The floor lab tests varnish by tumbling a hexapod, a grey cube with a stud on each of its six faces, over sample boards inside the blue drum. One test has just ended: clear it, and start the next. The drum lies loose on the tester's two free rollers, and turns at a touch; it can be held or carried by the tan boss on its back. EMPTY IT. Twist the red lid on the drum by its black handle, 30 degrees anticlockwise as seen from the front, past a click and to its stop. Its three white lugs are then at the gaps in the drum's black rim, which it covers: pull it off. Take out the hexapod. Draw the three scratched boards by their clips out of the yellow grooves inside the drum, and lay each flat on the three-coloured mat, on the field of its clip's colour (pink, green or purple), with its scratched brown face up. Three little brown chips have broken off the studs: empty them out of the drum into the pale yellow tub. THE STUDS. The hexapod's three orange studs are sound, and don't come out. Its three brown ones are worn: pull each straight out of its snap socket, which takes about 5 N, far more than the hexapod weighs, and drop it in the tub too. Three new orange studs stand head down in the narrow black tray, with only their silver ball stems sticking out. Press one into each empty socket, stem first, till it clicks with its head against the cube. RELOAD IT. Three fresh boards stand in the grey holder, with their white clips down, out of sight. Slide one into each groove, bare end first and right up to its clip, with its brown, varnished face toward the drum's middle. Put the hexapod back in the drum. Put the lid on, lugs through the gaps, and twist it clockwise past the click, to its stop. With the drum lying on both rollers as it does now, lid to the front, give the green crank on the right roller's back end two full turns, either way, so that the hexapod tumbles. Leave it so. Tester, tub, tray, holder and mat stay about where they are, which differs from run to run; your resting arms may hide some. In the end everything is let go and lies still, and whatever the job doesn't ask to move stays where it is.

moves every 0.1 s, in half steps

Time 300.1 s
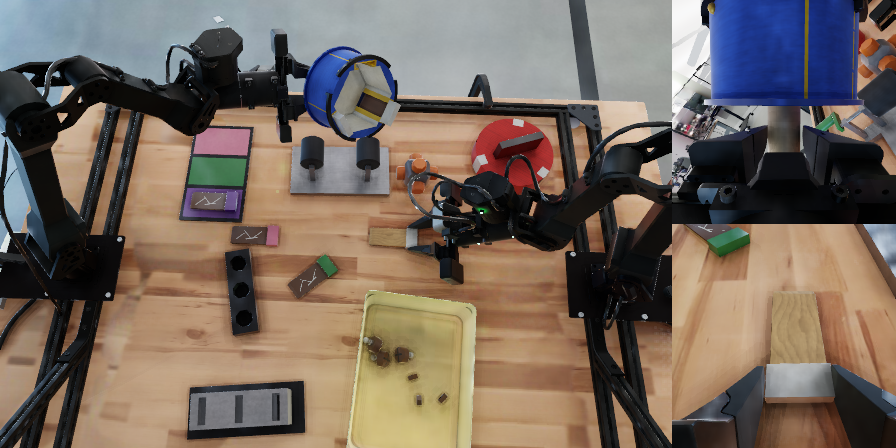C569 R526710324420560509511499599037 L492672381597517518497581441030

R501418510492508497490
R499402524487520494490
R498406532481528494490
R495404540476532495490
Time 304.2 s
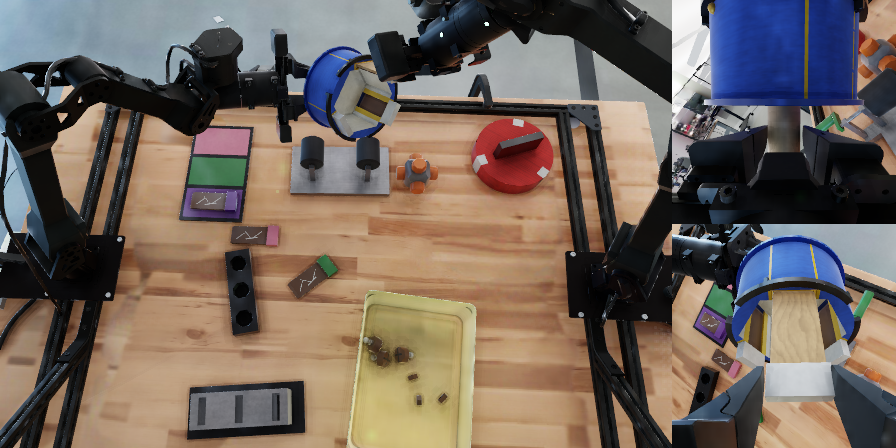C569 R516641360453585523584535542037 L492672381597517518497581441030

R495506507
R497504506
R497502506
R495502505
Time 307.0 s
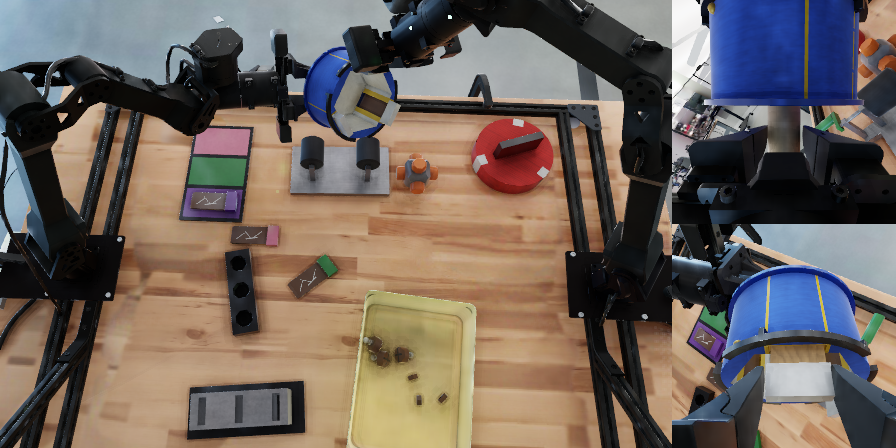C569 R508648369453585523584535542037 L492672381597517518497581441030

R495506507
R495504505
R495504505
R495504507
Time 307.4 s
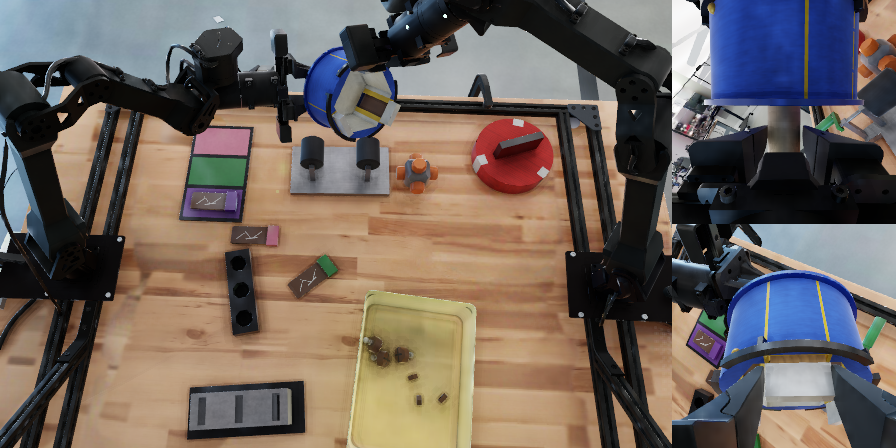C569 R507648370453585523584535542037 L492672381597517518497581441030

R493504507502500502490
R495504505
R498504504
hold
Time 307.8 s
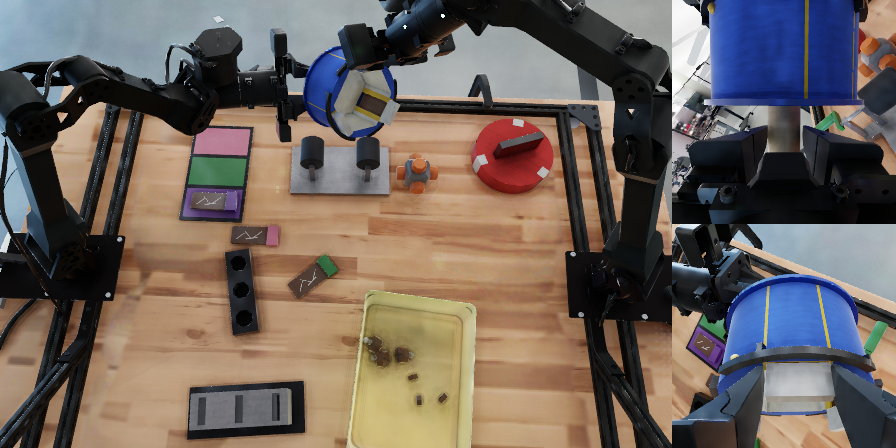C569 R507649371453585524584535542037 L492672382597517518497581441030

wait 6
R500500500500500500515
R500502500500500498515
R500500500500500500513
hold
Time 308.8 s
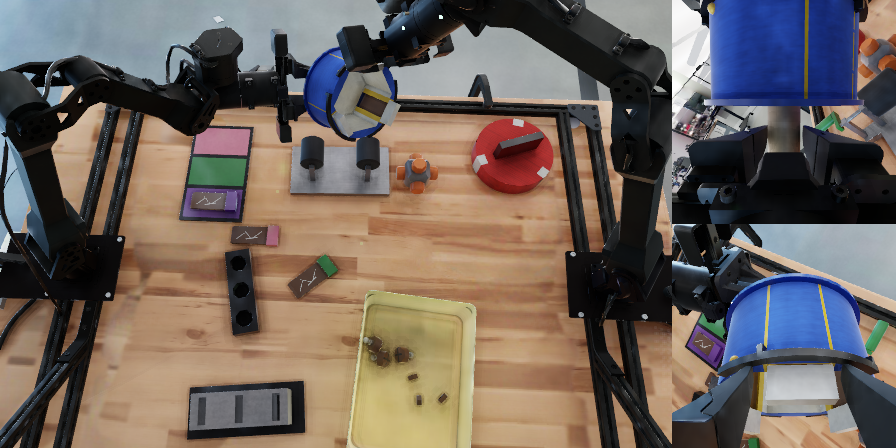C569 R506650371453585523584535542050 L492672381597517518497581441030

hold
hold
hold
R521486480502502498493
R539474461506506497493
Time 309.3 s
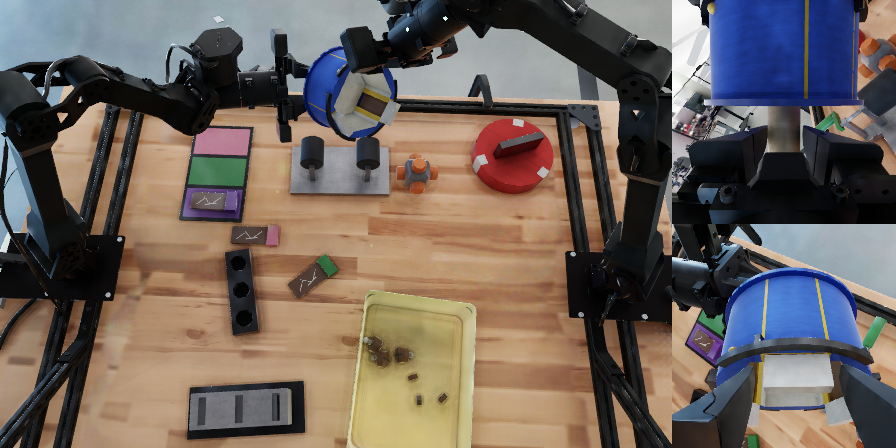C569 R509648369453585524584534542047 L492672381597517518497581441030

R532478470506504499495
R523516477510512497500
R522548473517518496500
R515540478515514496500
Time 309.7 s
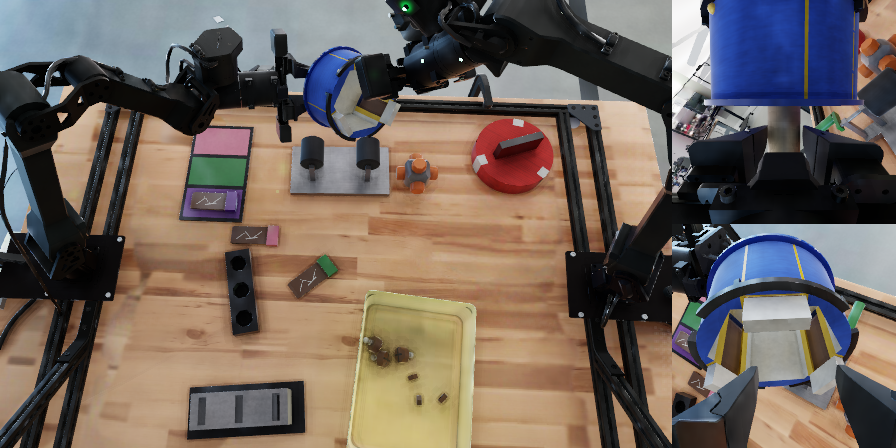C569 R514652363458584536588528538044 L492672381597517518497581441030

R514538482515514496500
R517550478517516496500
R515550478517516496500
R515550478517518496500
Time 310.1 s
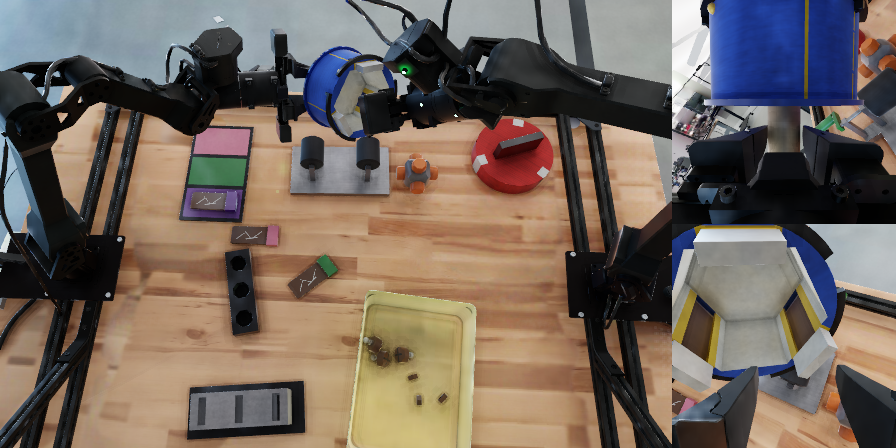C569 R517660358465580549592521533044 L492672381597517518497581441030

R517554476519518494500
R515552478517516496500
R515550476517516496500
R517554474519520496500
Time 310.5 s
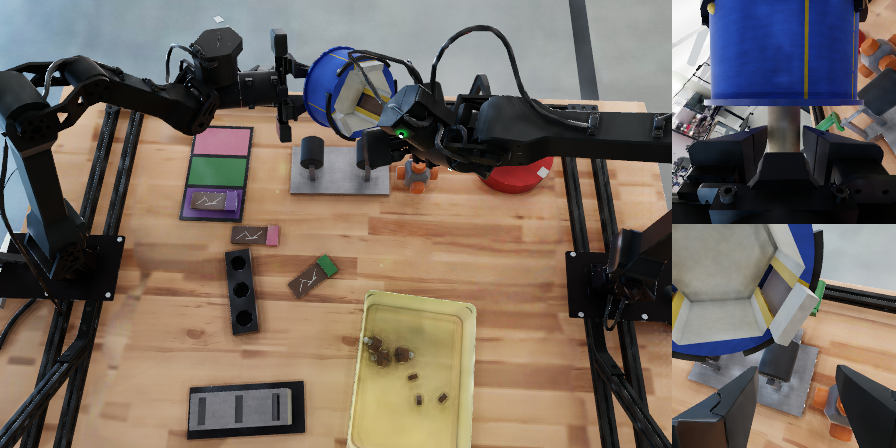C569 R520671353473574562596514525044 L492672381597517518497581441030

R517554476517518494500
R517554476517518494500
R517558474519518494500
R517556474519518494500
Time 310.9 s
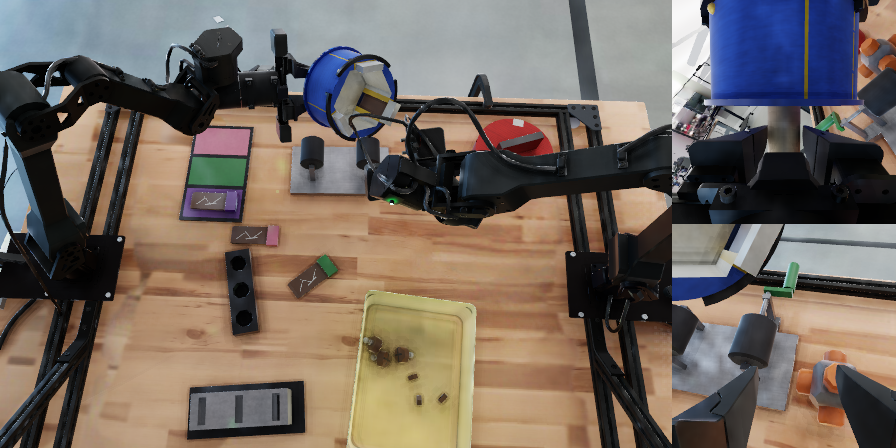C569 R524681348484565574599507515044 L492672381597517518497581441030

R517556474519518494500
R518556472519518496500
R517554474517516496500
R510532485510510497500
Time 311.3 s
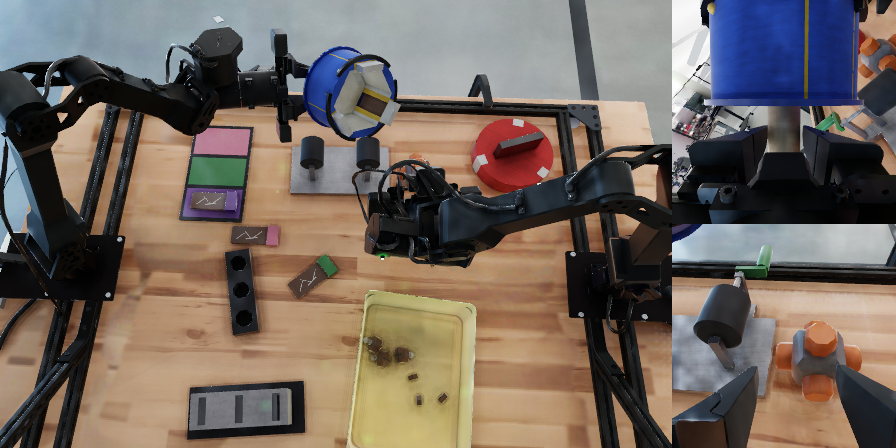C569 R528691343494556583600503505044 L492672381597517518497581441030

R507526489508508497500
R508526487508508497500
R508524487510510497500
R505520491508508499500
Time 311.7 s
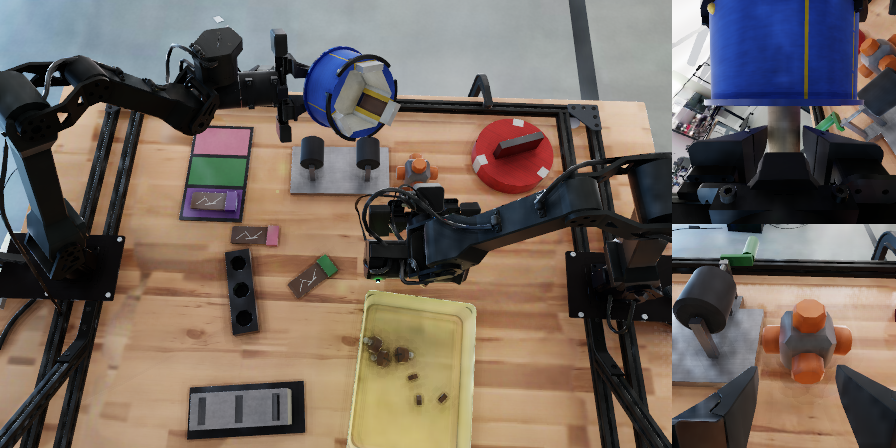C569 R529696340500550586600501500044 L492672381597517518497581441030

R505516493506506499500
R503514494504504499500
R503510494504504499500
R501508496
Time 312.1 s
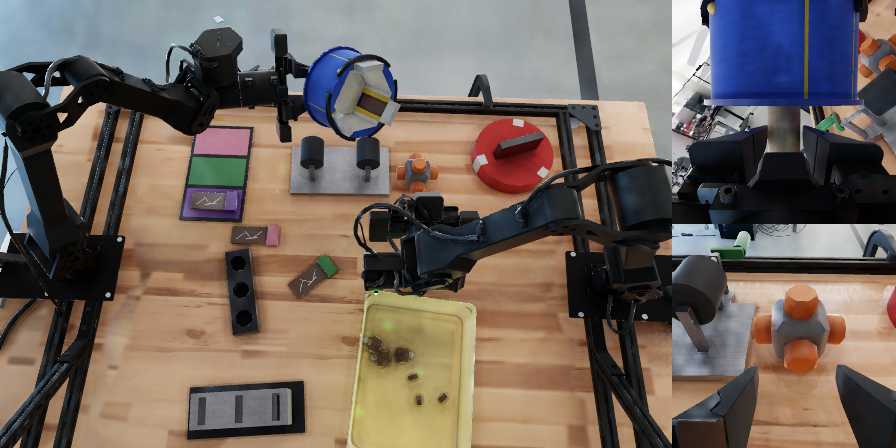C569 R530699339503547588600500497044 L492672381597517518497581441030

R502508496504502501500
R502506496
R502508496502504498500
R502506498
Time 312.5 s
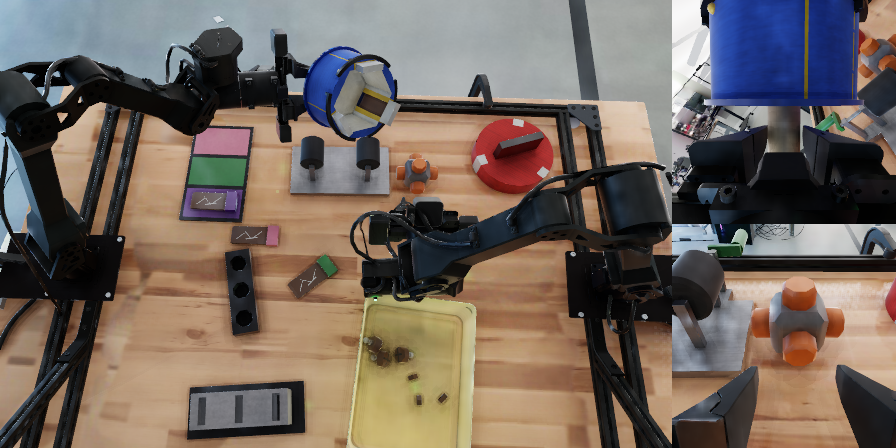C569 R531700338505546589600499495044 L492672381597517518497581441030

hold
hold
hold
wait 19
L502500498504506499490
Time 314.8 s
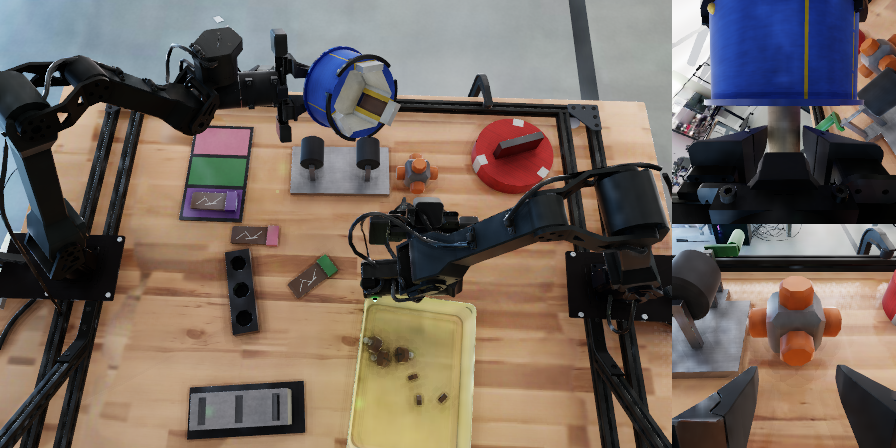C569 R531700338505546589600499494044 L493672381597517518497581441030

L504500497519516496490
L509500493537530493490
L507502491550540490490
L501506490552542486490
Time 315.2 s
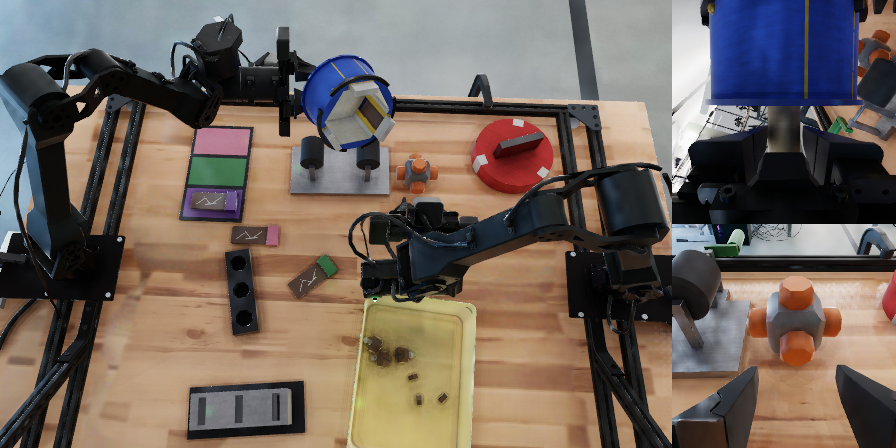C569 R531700338505546589600499494044 L494672380600509499491593465030

L495510489546536488490
L495508491530522490490
L497504496513510496490
hold
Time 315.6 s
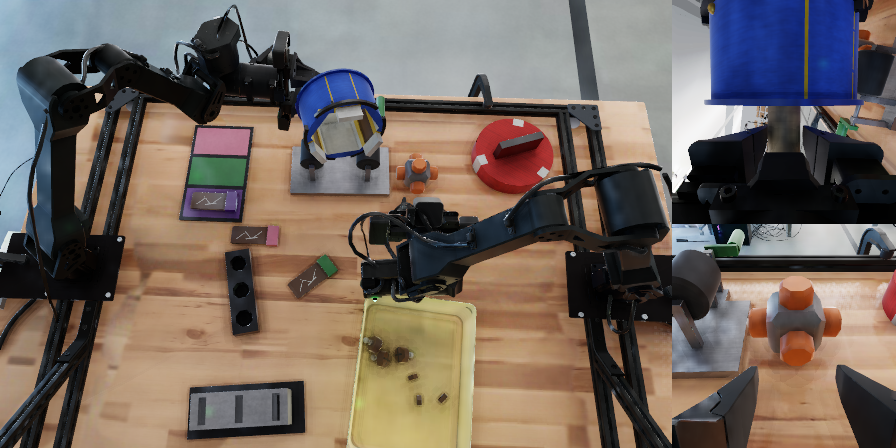C569 R531700338505546589600499494044 L493673379599505487493598483030

hold
hold
hold
L508502499505508495490
L521506495518526482490
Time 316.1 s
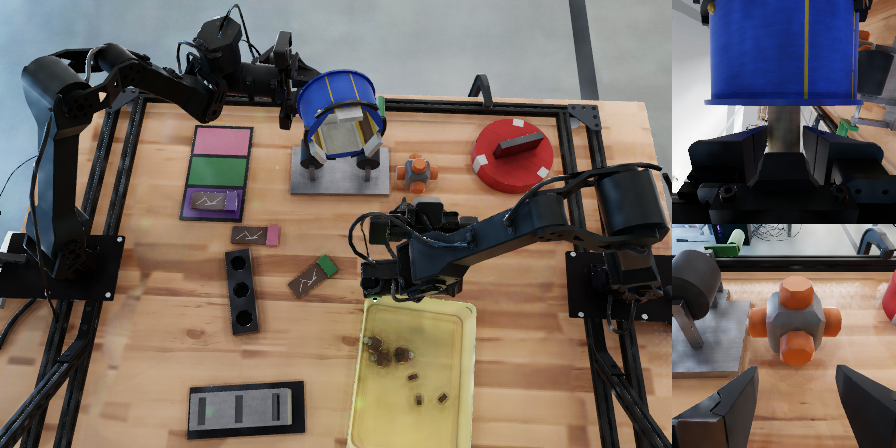C569 R531700338505546589600499494044 L494673379598502483495599487030

L526520489529540475490
L516524488527534481490
L505516493513516492490
L500504500
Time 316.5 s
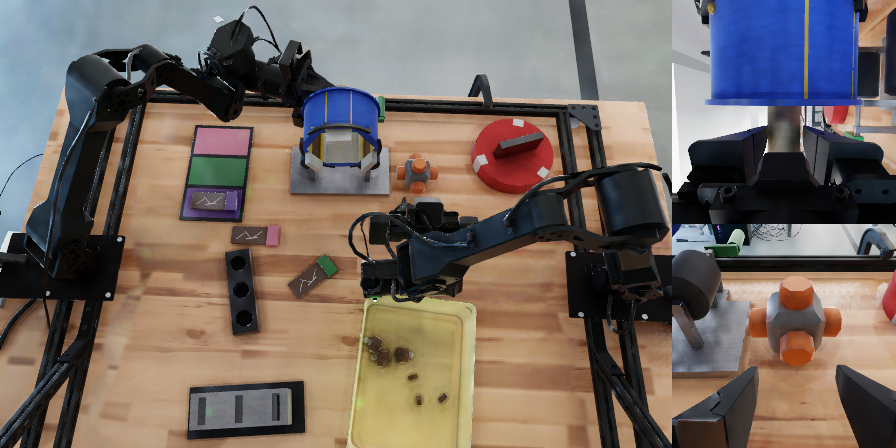C569 R531700338505546589600499494044 L497676377593495464505600500030

L500502502
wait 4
L500504500
L500508500
L500510498
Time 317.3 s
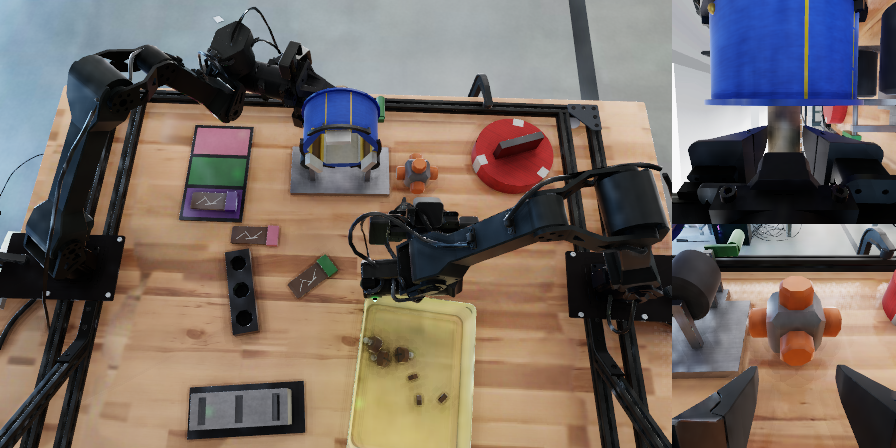C569 R531700338505546589600499494044 L497677377593495464505600500030

L500508498
L500508500
L500508500
L500508500
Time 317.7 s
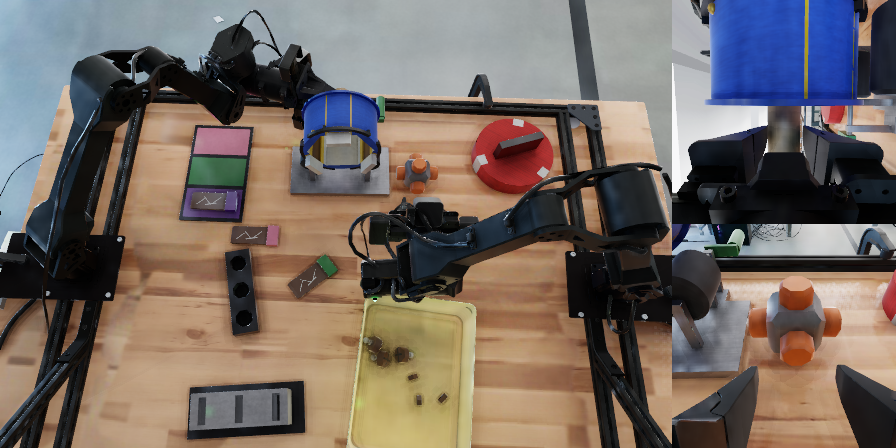C569 R531700338505546589600499494044 L497679377593495464505600500030

L500508500
L500508500
L500508500
L500508500
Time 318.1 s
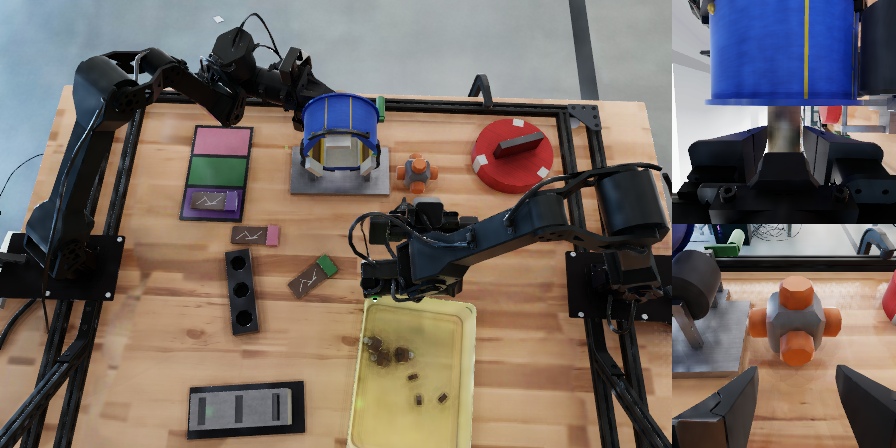C569 R531700338505546589600499494044 L497681377593495464505600500030

L500508500
L500508500
L500508502
L500504500
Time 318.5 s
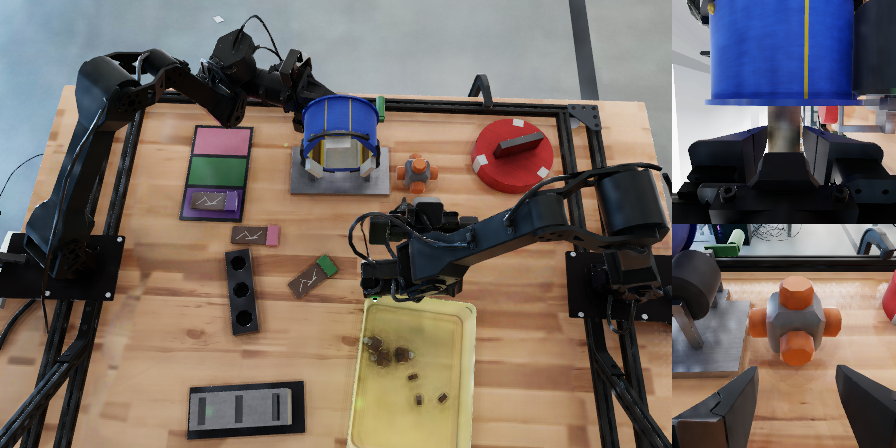C569 R531700338505546589600499494044 L497681377593495464505600500030

hold
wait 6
R500506512
R501512524502500502500
R502516531
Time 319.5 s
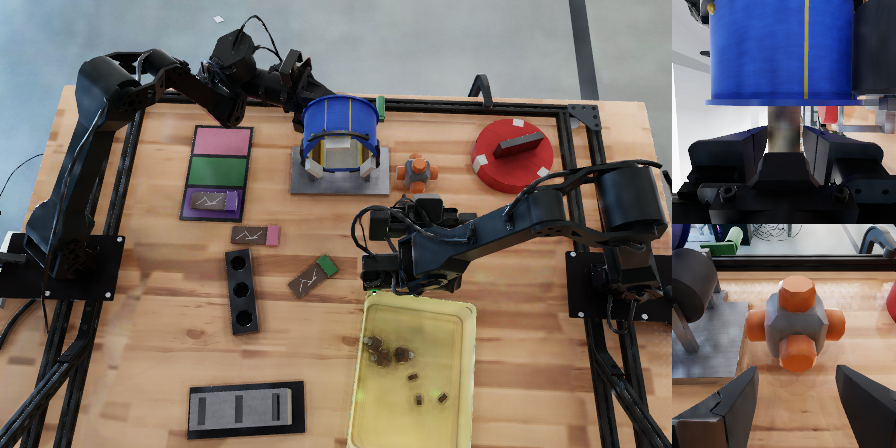C569 R531702341505545589600500494044 L497682377593495464505600500030

R502514531
R502514531
R504516533
R502510518
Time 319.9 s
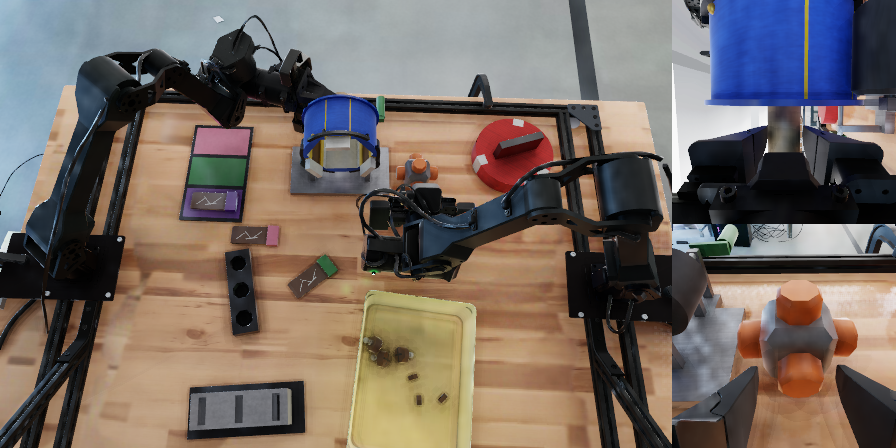C569 R531705347505545589600500495044 L497682377593495464505600500030

R501504506
R500500498500498500460
R502500500500498500460
R500500500500500502469
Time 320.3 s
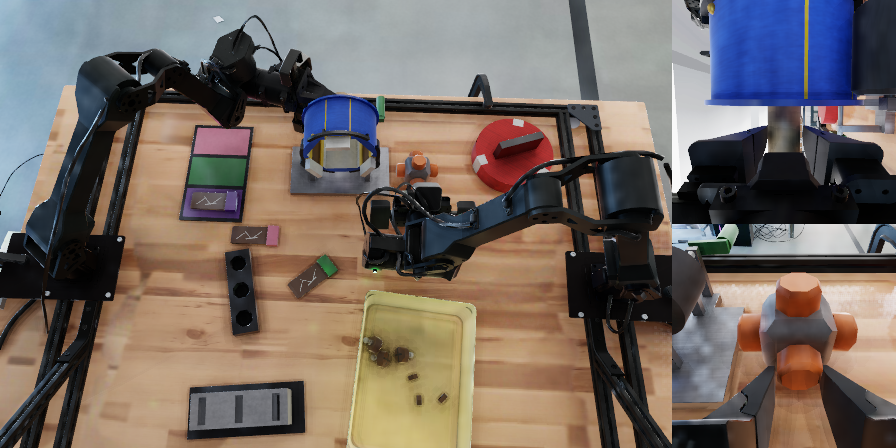C569 R532705347504545589600500495024 L497682377593495464505600500030

R500502500500500500476
R500500500500500500476
R500500500500500500476
R504454497500500502490
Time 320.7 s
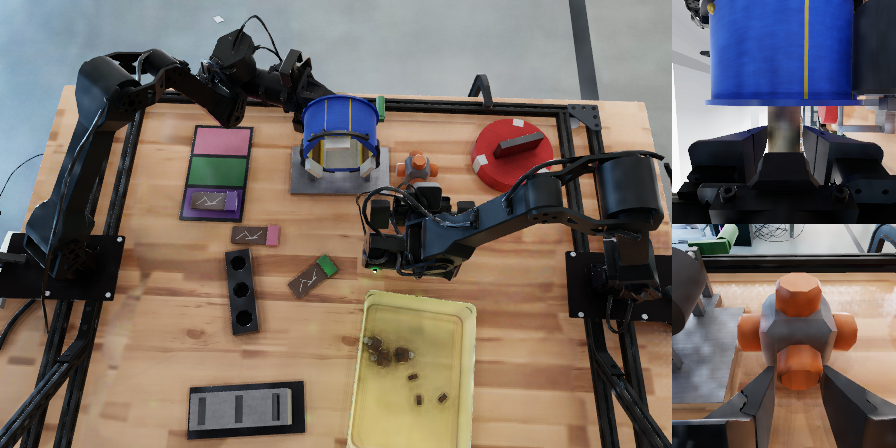C569 R532704347504546589600501495025 L497682377593495464505600500030

R507406493501500506490
R509394477501500520490
R511406463502500533490
R494440465501500540490
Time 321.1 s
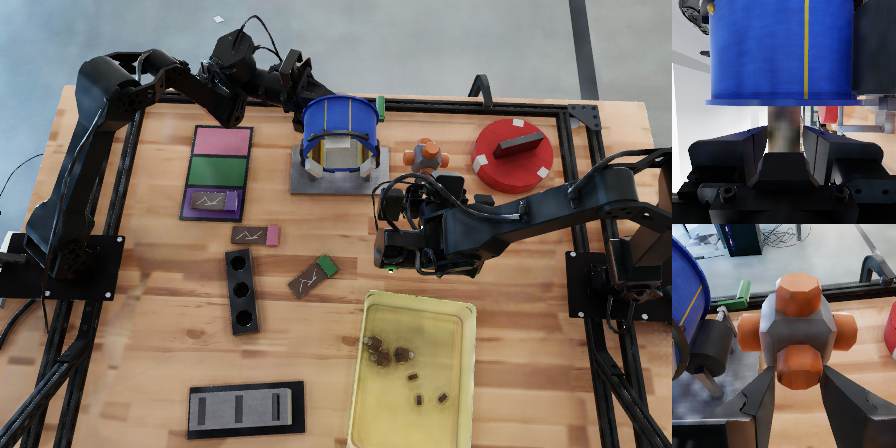C569 R532686342497545589599516496025 L497682377593495464505600500030

R479468475501500540490
R468484480501500540490
R464486481503502543490
R464488481503502543490
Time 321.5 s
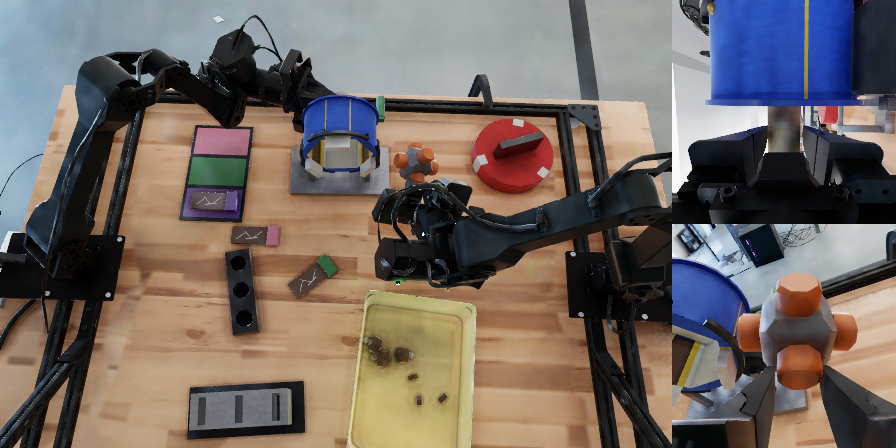C569 R526682338485541590590544495025 L497682377593495464505600500030

R464488481503500541490
R466492482501500540490
R466490482501500540490
R466490482501500540490
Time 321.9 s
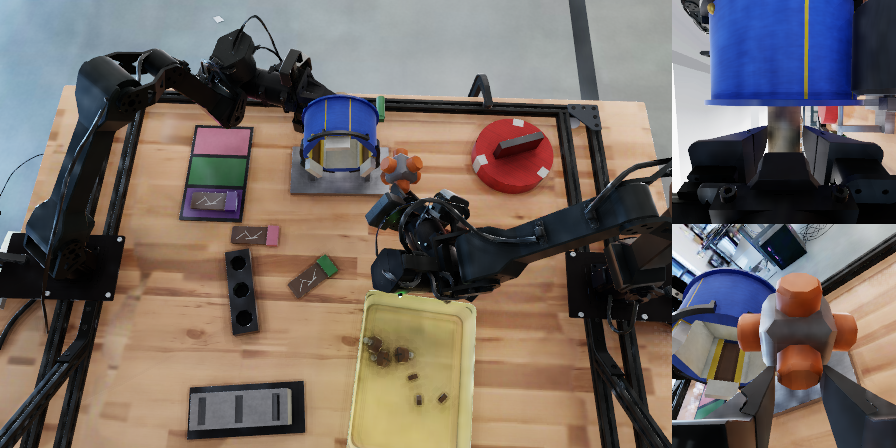C569 R519680334474534590574567496025 L497682377593495464505600500030

R466490480503500541490
R466488482503502541490
R466488482501502542490
R462492483501500542490
